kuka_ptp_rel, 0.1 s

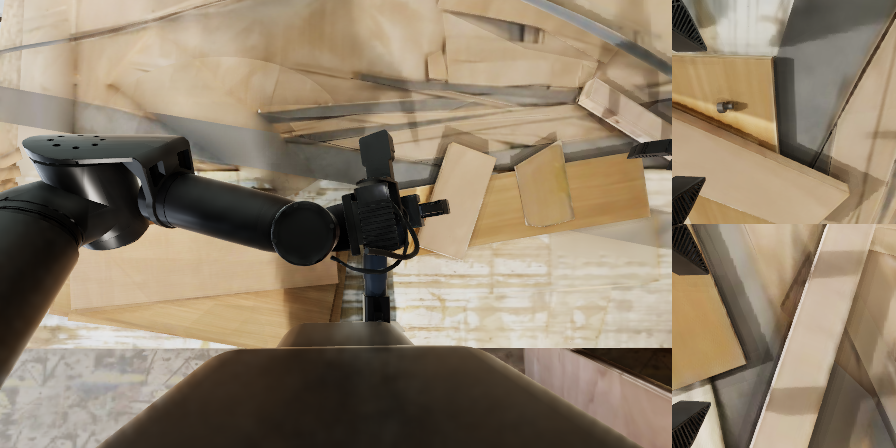R joints -73 -78 104 -47 -81 44 35, 318 -711 25, 21 5 -98, -22 -97 -10, 103. L joints -47 21 -101 -123 125 -24 63, 191 -167 40, 8 -50 -86, 13 -85 51, 103. Camera 146 14 561, 5 -2 -100, 0 -100 2

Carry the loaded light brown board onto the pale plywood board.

R: PTP_REL {A1 1.18, A2 1.10, A3 -0.01, A4 0.83, A5 -0.94, A6 -0.64, A7 -0.33}
R: GRIP(102.9)
L: PTP_REL {A1 1.31, A2 -0.31, A3 0.80, A4 1.74, A5 -0.72, A6 1.47, A7 -0.28}
L: GRIP(102.7)
